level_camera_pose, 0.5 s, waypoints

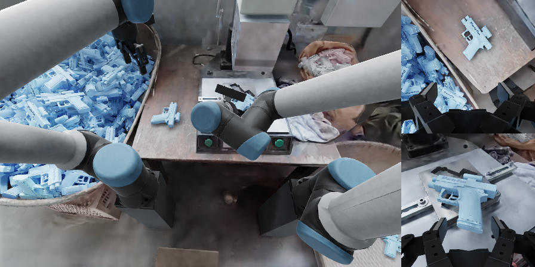R 128 519 473, 42 63 65, 86 -3 -52, 62. L -226 379 550, -3 100 -2, 72 0 -69, 85. Camera 1169, 0 82 58, 100 0 0
R532630368542563565586497448062 L444595387497600498572500431085

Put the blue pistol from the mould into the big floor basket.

R537636375541563566586498448062
